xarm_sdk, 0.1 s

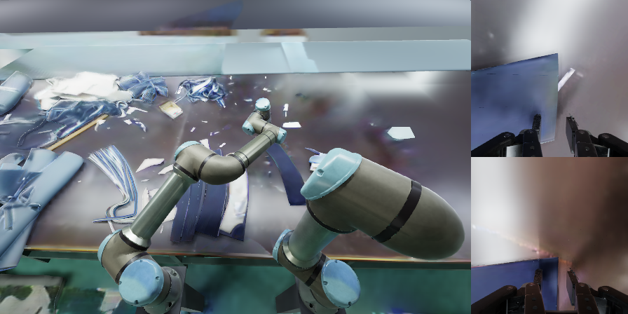R 364 -356 28, 0 26 -96, -100 0 0, 31. L 853 -178 33, 30 -17 -94, 89 40 21, 31. Camera -93 1 915, 65 2 -76, 1 -100 -2
right.set_servo_cartesian([363.7, -356.2, 27.9, 180.0, 15.2, -90.3])
right.set_gripper_position(303)
left.set_servo_cartesian([853.1, -177.7, 32.7, 167.6, 15.8, 111.0])
left.set_gripper_position(304)

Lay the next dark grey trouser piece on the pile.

right.set_servo_cartesian([363.8, -356.1, 27.9, 180.0, 15.2, -90.1])
right.set_gripper_position(295)
left.set_servo_cartesian([853.7, -177.1, 33.8, 167.6, 15.8, 111.1])
left.set_gripper_position(298)
